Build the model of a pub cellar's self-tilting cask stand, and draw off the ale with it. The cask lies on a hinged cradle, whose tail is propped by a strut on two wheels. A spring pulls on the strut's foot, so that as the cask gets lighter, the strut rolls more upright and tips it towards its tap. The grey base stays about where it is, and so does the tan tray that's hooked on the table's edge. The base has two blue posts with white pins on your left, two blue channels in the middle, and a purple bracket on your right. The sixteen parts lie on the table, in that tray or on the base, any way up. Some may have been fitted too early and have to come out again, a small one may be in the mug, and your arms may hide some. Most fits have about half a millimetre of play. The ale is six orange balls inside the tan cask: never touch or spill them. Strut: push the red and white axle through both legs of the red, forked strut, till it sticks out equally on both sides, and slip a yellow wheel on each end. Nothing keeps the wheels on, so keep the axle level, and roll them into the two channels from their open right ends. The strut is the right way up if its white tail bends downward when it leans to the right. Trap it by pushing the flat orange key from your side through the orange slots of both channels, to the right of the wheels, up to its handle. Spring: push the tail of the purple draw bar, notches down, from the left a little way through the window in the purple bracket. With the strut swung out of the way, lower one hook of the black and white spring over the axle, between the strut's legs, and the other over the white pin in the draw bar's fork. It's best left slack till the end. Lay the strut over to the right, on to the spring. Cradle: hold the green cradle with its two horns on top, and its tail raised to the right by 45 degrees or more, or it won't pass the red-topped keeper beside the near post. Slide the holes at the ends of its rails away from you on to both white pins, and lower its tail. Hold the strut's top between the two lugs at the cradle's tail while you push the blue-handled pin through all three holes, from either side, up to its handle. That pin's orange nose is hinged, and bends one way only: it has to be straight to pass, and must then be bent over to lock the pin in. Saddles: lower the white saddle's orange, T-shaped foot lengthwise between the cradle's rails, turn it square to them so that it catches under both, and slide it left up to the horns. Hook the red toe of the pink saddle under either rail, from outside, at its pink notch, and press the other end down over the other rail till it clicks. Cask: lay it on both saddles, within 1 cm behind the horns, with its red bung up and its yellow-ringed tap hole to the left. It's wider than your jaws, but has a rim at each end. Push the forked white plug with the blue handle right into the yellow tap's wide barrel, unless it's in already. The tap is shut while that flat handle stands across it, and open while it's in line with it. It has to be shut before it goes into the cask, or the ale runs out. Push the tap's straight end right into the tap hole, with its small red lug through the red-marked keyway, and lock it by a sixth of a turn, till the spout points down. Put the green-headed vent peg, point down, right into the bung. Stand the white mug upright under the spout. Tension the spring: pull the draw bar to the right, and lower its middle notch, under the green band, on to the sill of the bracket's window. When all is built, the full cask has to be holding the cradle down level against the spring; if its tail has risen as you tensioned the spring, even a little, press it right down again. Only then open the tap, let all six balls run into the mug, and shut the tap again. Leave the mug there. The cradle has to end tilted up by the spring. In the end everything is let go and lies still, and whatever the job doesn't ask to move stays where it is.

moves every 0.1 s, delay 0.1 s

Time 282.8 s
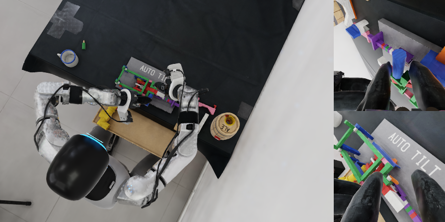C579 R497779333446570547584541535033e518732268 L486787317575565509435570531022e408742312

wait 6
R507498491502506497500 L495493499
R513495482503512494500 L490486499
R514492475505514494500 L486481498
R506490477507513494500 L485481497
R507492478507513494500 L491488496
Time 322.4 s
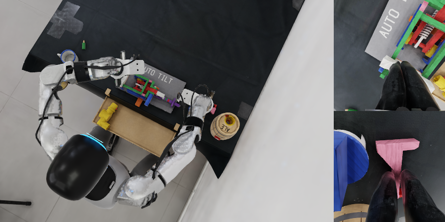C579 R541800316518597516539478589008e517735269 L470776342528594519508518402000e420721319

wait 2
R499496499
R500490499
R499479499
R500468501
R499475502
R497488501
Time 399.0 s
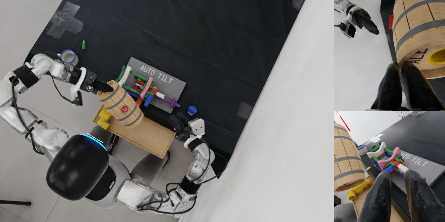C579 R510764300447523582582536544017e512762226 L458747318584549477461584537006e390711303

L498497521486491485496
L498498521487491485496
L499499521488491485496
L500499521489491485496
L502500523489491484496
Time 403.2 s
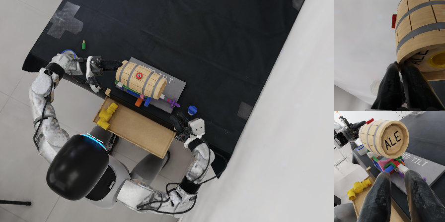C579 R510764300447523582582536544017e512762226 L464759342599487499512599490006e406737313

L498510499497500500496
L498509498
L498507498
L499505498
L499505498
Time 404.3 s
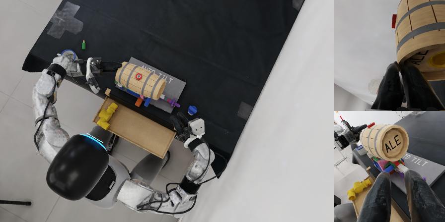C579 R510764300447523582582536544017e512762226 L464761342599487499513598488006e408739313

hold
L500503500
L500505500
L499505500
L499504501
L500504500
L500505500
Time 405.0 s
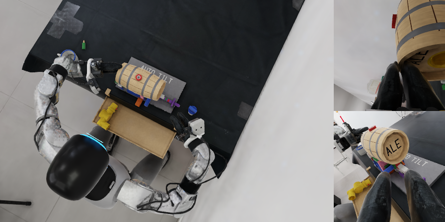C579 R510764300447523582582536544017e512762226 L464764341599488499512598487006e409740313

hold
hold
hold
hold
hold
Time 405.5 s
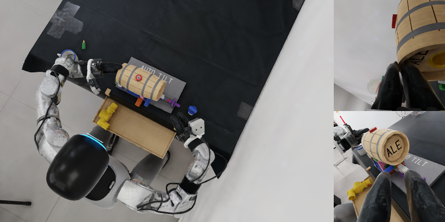C579 R510764300447523582582536544017e512762226 L464764341599487499513598487006e410741313

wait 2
L500500500500501501514
L500500500500501501509
L500502500500500501506
L499504499
L500503500
hold
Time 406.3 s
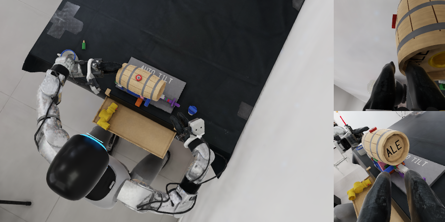C579 R510764300447523582582536544017e512762226 L464764341599487499513598488015e411741313

hold
hold
hold
hold
R504505502498496495512 L487496500
R508509504495493490512 L473493500
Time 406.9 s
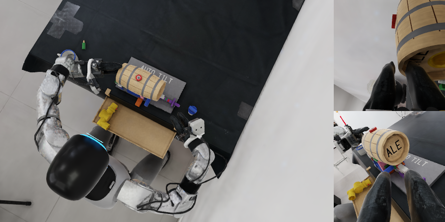C579 R510763300446523581582535545022e513761227 L463763342599486499513598488015e409740313

R512514505493491486507 L467485497499500496540
R512517505492492486500 L469479494498500492540
R512518505492491486500 L479474492497498487540
R512517505491491486500 L486472492496496484521
R513517505491491485500 L491471496495494481508
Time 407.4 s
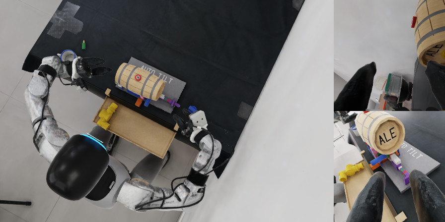C579 R514768303441542569581523555028e520755232 L451755340597474503526595485066e401737311

R513518504492492485500 L492472498495493481500e481504487
R514518504492492485500 L491476501494491483500e482506486
R515517504492491485500 L490475503494490483500
R515516504491491485500 L491474506493489484500
R515516504491491485500 L490480506491488485500
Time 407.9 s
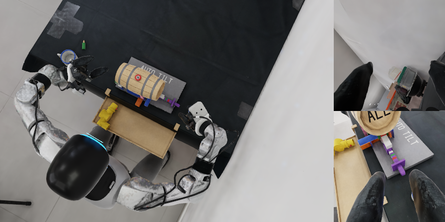C579 R519774306444561555576512564028e524749240 L447746340586452519551584481067e393738305

R515517503492491485500 L488484507490488487500
R516516504492491485500 L488487508489488488500
R515516504492491485500e504485518 L488492509488488490500e488500488
R514515505492491485500e503484519 L488496509487487491500e488501488
R514517503492491485500 L488497509487487492500
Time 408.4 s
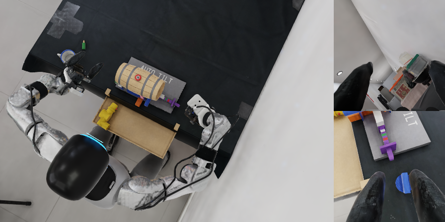C579 R525780308453579539567503574028e525744248 L442742343571445544568570478067e388737301

R513516504492491486500 L489498508487488493500
R510511502494494489500 L488503508486488494500
R507505501497498494500 L489507507485489495500
R504501500 L489511506483489496500
R502499502 L490515505483490498500
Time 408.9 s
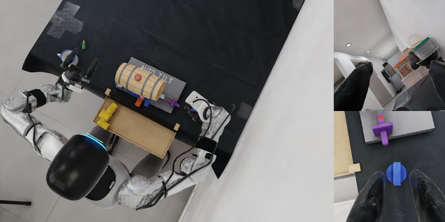C579 R527784309460586531561500579028e525741253 L437743347556451566578558477067e385736298

R502499502 L491517503483490498500
R502498502e502493501 L492516502485492499500
R501498502e502492501 L494513500488494500500
L496511499490496501500
L497511498492497501500
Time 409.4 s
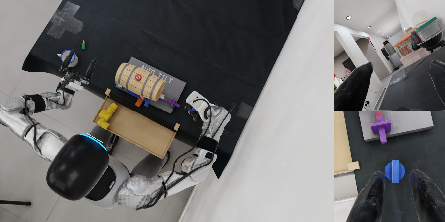C579 R528784309461587530561500579028e525740253 L434749349546464581583551476067e384735297

L498510497493498501500
L498509497494499501500
L498508496494499501500
L498508496495499501500
L499508496495499501500
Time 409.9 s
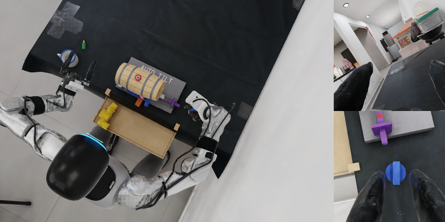C579 R528784309460587531561500579028e525740253 L433752349543471586584549475067e384734296

L499506497496499501500
L500504497
L500503497
L500502497
L500502497
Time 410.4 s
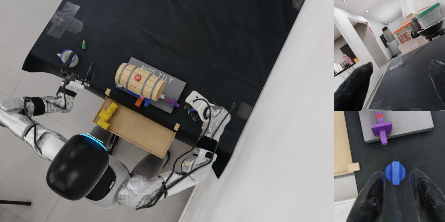C579 R528784309461587531561500579028e525740253 L433753349541474587584548475067e383734296

L500502497
L501501497
hold
hold
hold
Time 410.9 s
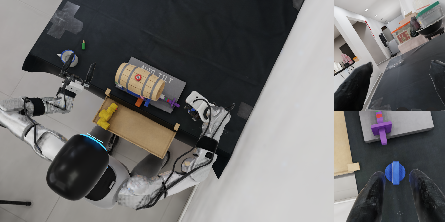C579 R528784309461587531561500579028e525739253 L432754348541475588584548474067e383734296

L498508499494498500500
L495517498488495500500
L494525495482494501500
L494528493480493501500
L495529490480494501500
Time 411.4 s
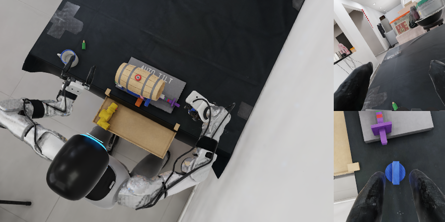C579 R528784309461587531561500579028e525739253 L431760346537490592585544471067e383733295

L496530489480494501500
L497530486479495502500
L498530484479496502500
L499531481479497502500
Re502494500 L500531479479497502500
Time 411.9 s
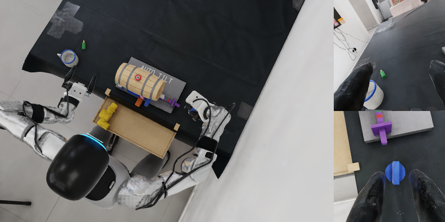C579 R528784309461587531561500579028e525739253 L430772341530518594586537465067e382733295

Re502493500 L501531476479497503500
R500502499 L502531474478498502500
R499503499 L503530471478498502500
L503529469478499502500
L504528466478500502500
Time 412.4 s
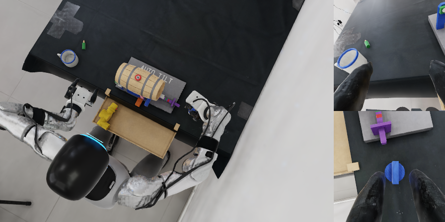C579 R528784309461587531561500579028e526738253 L431784331526545585586529458067e382734294

L505527465478500502500
L506526463477501502500
L507524461477501502500
L508522460478502502500
L510521458478502501500
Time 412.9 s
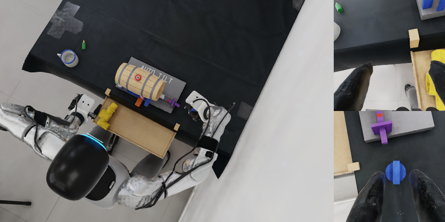C579 R528784309461587530561500579028e526738253 L433793317525570567585517450067e383737294

L509518460479502501500
L509514464482502501500
L508511469485502501500
L506508478490502500500
L505507481491502500500
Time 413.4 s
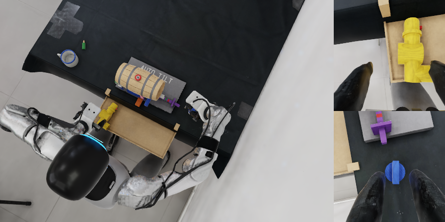C579 R528784309461587531561500579028e526737253 L436799305526583550584507446067e384741294

Re501494500 L507506483492502500500
Re502494500 L508506483492502500500
R499501499 L507506484493501500500
R498502499 L504505486494501500500
L504504487494501500500
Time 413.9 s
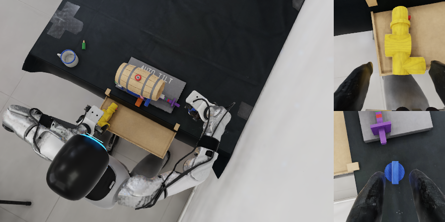C579 R528784309461587531561500579028e526736253 L439800301527586544583503444067e385743294

L503504489495501500500
L504504489495501499500
L504504489495501500500
L504503490496501500500
L503502491496501500500
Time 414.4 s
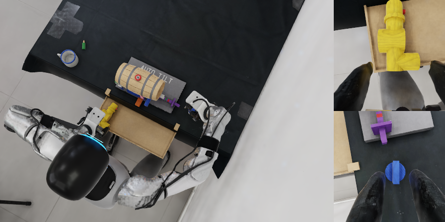C579 R528784309461587530561500579028e526736253 L440801299527588540582501443067e386744293

L501502493
L501502494e499503496
L501501494
L502500495
L503500496
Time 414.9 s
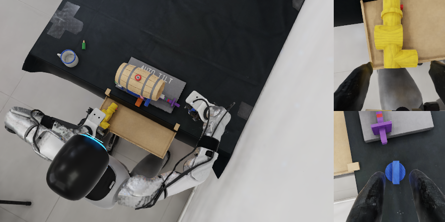C579 R528784309461587531561500579028e526736253 L439802298526588539582501443067e386745293

L502500496
L501500497
hold
hold
hold
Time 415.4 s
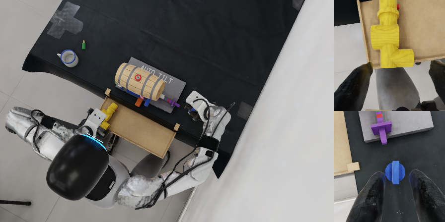C579 R528784309461587531561500579028e526737254 L440802297527589538582499443067e386746293

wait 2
R498508502 L500506502
R496515504 L501511503
R495519504 L500513504501499501500
R497516501 L500510503
R499513500 L500509504
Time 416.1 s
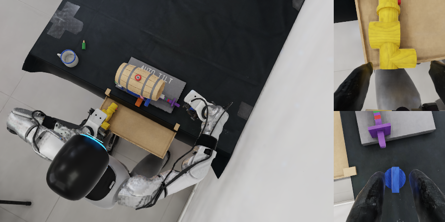C579 R526788311460586532561500579028e525738255 L440805297526589537583499444067e386747292

R499511500 L500509504
R498511500 L501509504
R499510499 L501508504
R499509499 L501506503
R500507498499499499472 L501505503502501501500
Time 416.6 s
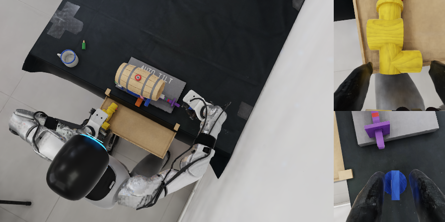C579 R526790312460586532562499579028e524739256 L440809298525589537583500444067e387749292

R500505498499499499472 L502505503
R500504497499499499484 L501506503
R500504497498500500492 L500505503
R500504498499500500492 L501503502501500500460
R500504498499500500492 L501501502501500500460
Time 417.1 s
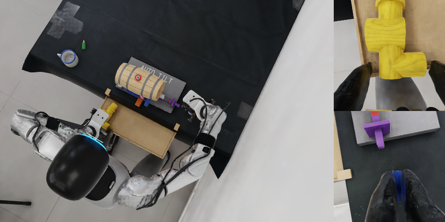C579 R526791312460586532561499579008e524740256 L440811299525589538583501444054e388750291

R500504498 L501500502501500500460
R500504498 L500500502501500500460
R500503499 L500500502501501500460
R500503499 L500500501501500500460
R500503498
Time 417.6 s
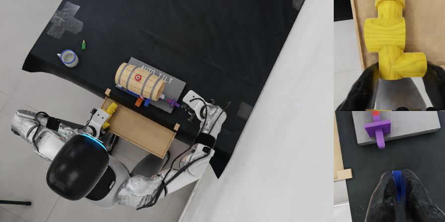C579 R525791312460586532561499580008e524740256 L441811299525589538582501443047e388750291

R499503499
R499503499
R500503499
R500503499
R500503499
R500503499
R500503499
R499503499
R500503499
R500503499
R500503498
R499503499
R500503499
R500498498 L500494500
R500492498 L500489500
R500480499 L501478500
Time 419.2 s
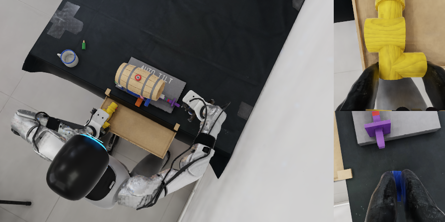C579 R526790311461587531561499579008e524739256 L441809299525588539582502443047e388749292

R500469500 L501471500
R499474502 L501477500
R497484503 L502488499
R497492504 L501497500
R498493504
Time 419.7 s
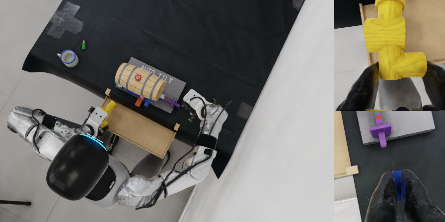C579 R526785311462588530562500579008e526737254 L441802299525589539583502444047e387746293

R499493504
R499495503
R499496502
R500498501
hold
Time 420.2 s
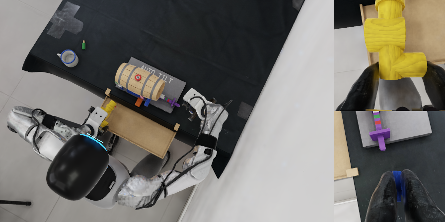C579 R526783311461587531562499579008e526736254 L441802299525589539583502444047e386746293

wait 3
L502494502504500495490
L504488504509500489490
L507484506513500485490
L509483506515500484490
L509484506515501484490
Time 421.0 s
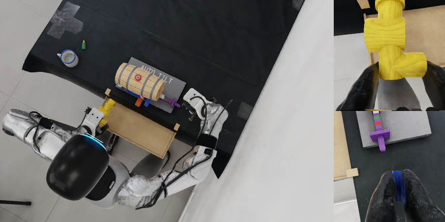C579 R526783312461587531561499579008e526736254 L442798300535580549583497444047e384744290

L508485506515502484490
L507486506515503484490
L507486505516503485490
L507486504516504485490
L507486503515505485490
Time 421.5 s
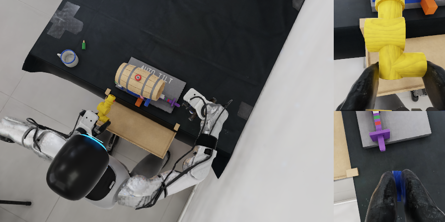C579 R526783312461587531561499579008e526736254 L445792303552557563580492441047e381744285

L506487502515506486490
L506488502515506487490
L506488501516506487490
L505488501516507488490
L505488500516508489490
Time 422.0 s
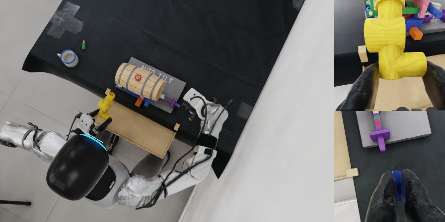C579 R526783312461587531561499579008e526736254 L447787306566530569574492433047e381747282

L505488500516508489490
L505489500516508490490
L505489500517509490490
L505490500517509492490
L504490499517509492490
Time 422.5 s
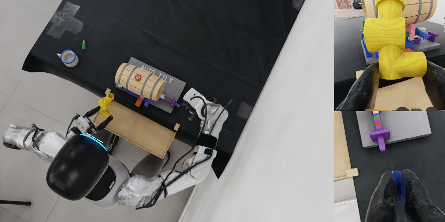C579 R526783312461587531561499579008e526736254 L449782307575503566566500424047e384751281

L504491499517510493490
L504491499517510494490
L504492499517510495490
L503492499517510496490
Re501495501 L503492500517510497490
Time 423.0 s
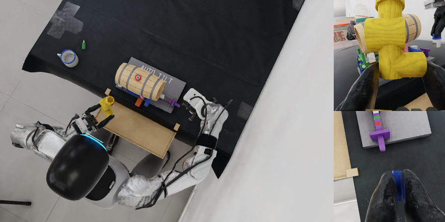C579 R526783312461587531561499579008e526736254 L452777308583480552555516418047e387755282

Re501495501 L502493500517509497490
R499502499 L501496499511506498490e506506499
R499503499 L501497499510505499490
L501497501510505500490
L502497501511506500490
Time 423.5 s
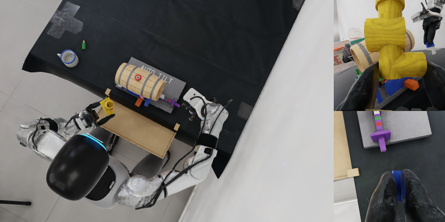C579 R526783311461587531561499579008e526735255 L453774309587468538547531417047e391757284

L502497501510505500490
L501497501510505500490
L501497501510505500490
L501498501507503500490
L500500501503501500490
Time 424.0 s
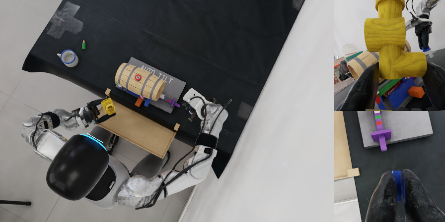C579 R526783311461587531561500579008e526735255 L454772309590463524540544420047e393758286

hold
hold
hold
L501498502506502501490
L503495502513506501490
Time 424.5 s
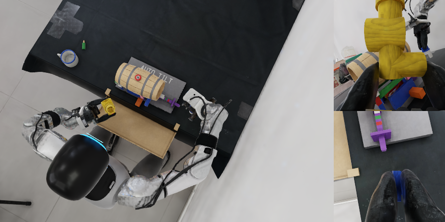C579 R526783311461587531561500579008e526735255 L454772309590463523539546420047e394758287

L504493502517508502490
L503494503518508503490
L503494502518507504490
L502494504519507505490
L502494504519506505490e499486517
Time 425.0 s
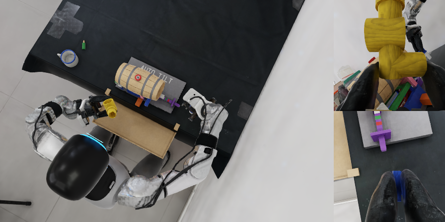C579 R526783311461587531561500579008e526735255 L456769310593463501528567431047e395756292

L504493504519506505490e499485518
L504494502518506506490
L504495501517506506490
R495488493503495502493 L504494503518505507490
R491477486506490504493 L505494505519505507490
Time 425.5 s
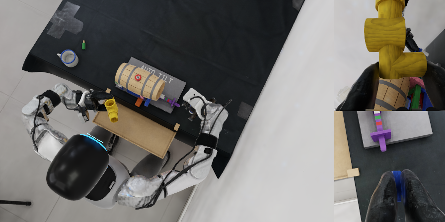C579 R526782311461587531561499579008e527734253 L458766310595474483514585450047e394751298

R481469486510486506493 L505492506519504507490
R471469491511484507493 L505492506519504508490
R466470494511483507493 L504492506518503508490
R465470495511483507493 L506490507518502507490
R464471494511483507493 L506490507518501508490
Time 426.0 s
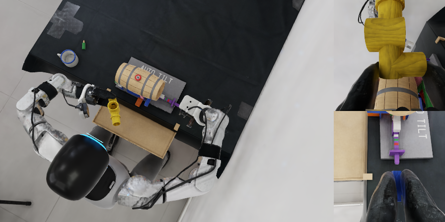C579 R517769306447578534543490590008e529731245 L459765311596494471498597474047e392744301

R464471494511484507493 L506489508518501508490
R464471494511484506493 L506489509518500508490
R463472494511483506493 L506489508517500509490
R463473493510483506493 L506489508517499509490
R462474493510483506493 L507488508517499509490
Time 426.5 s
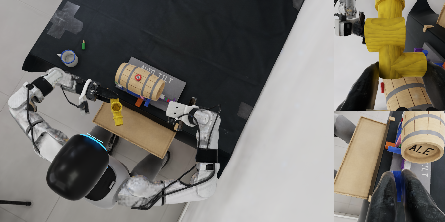C579 R502758303433568530522479595008e530729243 L461763313594518470481598500047e390737303

R462475493510484505493 L507489509517499509490
R461476493511484505493 L507489509517498510490
R460478493511483505493 L507489509516498510490
R460479494511483505493 L507489508516497510490
R473486496507489504493 L506491507511497506490
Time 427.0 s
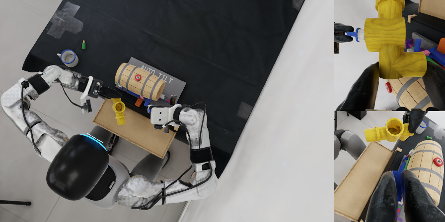C579 R486748300423559522500466594008e530729244 L462762315588542476463590523047e388730303

R477489497506491503493 L505492507509497505490
R478491498506491503493 L505493507509497505490
R475491498506490503493 L504493508509497506490
R482493499505493502493 L503494506507498504490
R485496501504495501493 L503494506504498501490
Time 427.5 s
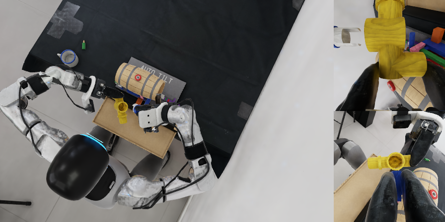C579 R477744299418555516490458590008e529730248 L464761316583553484454583532047e388727304

R487499503503496501493 L501495505
R488500503502496500493 L502494505
R491502503501497500493 L501494504
R494502503 L501495504
R494502503501499501493 L501495504
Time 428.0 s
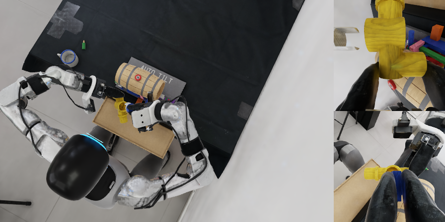C579 R472743300417554513485455588008e528730252 L464761316583554485453582533047e388726304

R495501503501499500493 L501497503
R494501503501498500492 L501498502
R494501503
R496501502
R499501502
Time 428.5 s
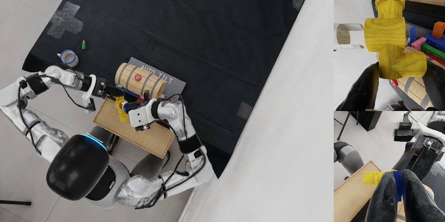C579 R470743301416553512483454587008e527731254 L464760317584553486453582533047e388726304

hold
hold
hold
hold
hold
